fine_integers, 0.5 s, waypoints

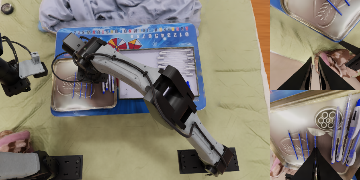R 313 138 19, 2 21 -98, -7 -97 -21, 2. L 272 350 89, -1 0 -100, -86 -50 1, 18. Camera 51 3 715, 30 -4 -95, -5 -100 3
31340,13803,1850,-29264,1049,-160,152,27199,34972,8862,27181,-15647,-133,1797

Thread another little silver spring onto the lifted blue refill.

31189,13667,1086,-29425,1065,-53,1652,27194,34992,8863,27176,-15645,-125,1884
